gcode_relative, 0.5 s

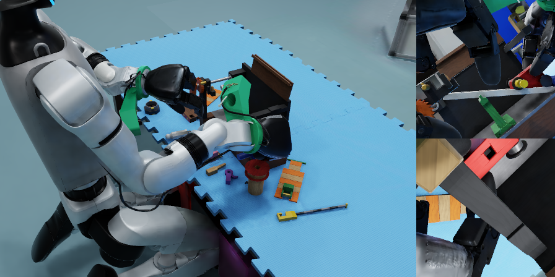R 379 -119 93, 17 64 -75, 98 -17 7, 21, tips 7 72 125, 4 102 118, -42 46 51. L 278 -3 125, 58 -5 -81, -31 91 -28, 51, tips -8 -57 130, -9 -116 125, -46 -48 60. Camera -94 -681 655, 41 67 -62, 85 -53 0

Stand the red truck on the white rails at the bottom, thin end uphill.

T1 G91 G1 X0.7 Y-3.3 Z6.0 A1.2 B-2.0 C-1.4 S0.0
T2 G91 G1 X0.0 Y0.0 Z0.0 A0.0 B0.0 C0.0 S57.3
